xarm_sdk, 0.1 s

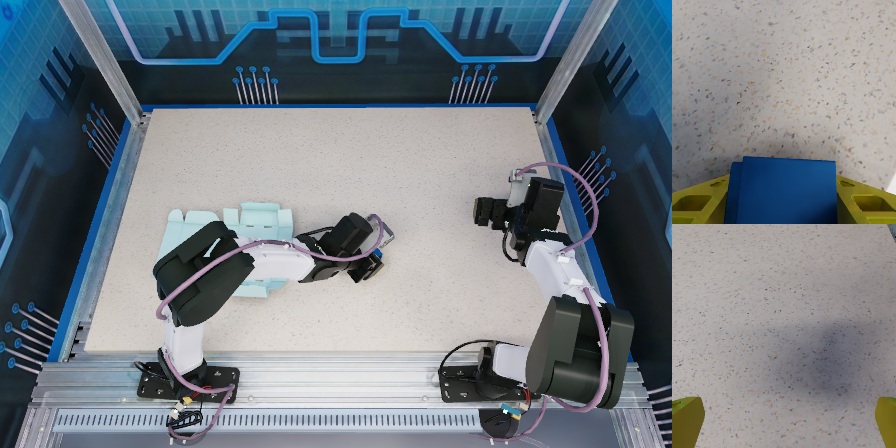R 354 -369 118, 76 -5 -65, -7 -100 0, 89. L 280 -74 27, 40 -54 -74, -81 -58 -1, 41. Camera -164 1 940, 50 0 -87, 0 -100 0
right.set_servo_cartesian([354.3, -368.7, 118.0, 179.8, -49.3, -3.8])
right.set_gripper_position(811)
left.set_servo_cartesian([279.7, -73.9, 26.7, -178.9, -42.1, -55.1])
left.set_gripper_position(372)

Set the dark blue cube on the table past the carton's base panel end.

right.set_servo_cartesian([354.2, -368.7, 117.8, 179.7, -49.4, -3.7])
right.set_gripper_position(814)
left.set_servo_cartesian([283.5, -85.3, 19.6, -178.7, -44.1, -53.7])
left.set_gripper_position(0)
